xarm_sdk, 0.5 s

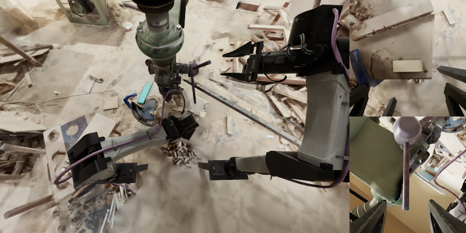R 329 -179 435, 34 85 -41, -81 5 -58, 49. L 226 -58 95, 40 -24 -88, -55 -83 -2, 89. Camera 48 -5 731, 34 -2 -94, -3 -100 1
right.set_servo_cartesian([329.4, -179.2, 434.8, -125.3, 44.7, -48.4])
right.set_gripper_position(469)
left.set_servo_cartesian([226.2, -57.7, 95.0, -178.6, -27.7, -34.0])
left.set_gripper_position(843)

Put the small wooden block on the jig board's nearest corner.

right.set_servo_cartesian([329.4, -179.1, 434.8, -125.4, 44.8, -48.5])
right.set_gripper_position(470)
left.set_servo_cartesian([227.5, -58.0, 123.1, -179.8, -29.4, -33.1])
left.set_gripper_position(848)
